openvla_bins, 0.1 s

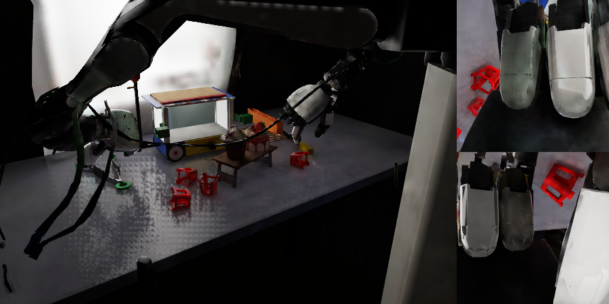R 222 -44 1057, 17 94 31, 95 -24 21, 44, tips 41 104 69, 42 34 75, 27 74 5, 41 73 -7, 56 69 -19. L -292 11 906, -18 79 58, 79 -24 56, 79, tips 29 -125 76, 34 -20 81, 19 -74 13, 33 -75 -3, 47 -74 -14. Camera 412, 0 -92 -38

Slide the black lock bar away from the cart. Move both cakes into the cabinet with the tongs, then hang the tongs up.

128 131 130 129 127 128 106 128 128 128 128 128 128 128 128 128 128 128 128 128 128 128 129 133 130 128 129 128 207 128 128 128 128 128 128 128 128 128 128 128 128 128 128 128
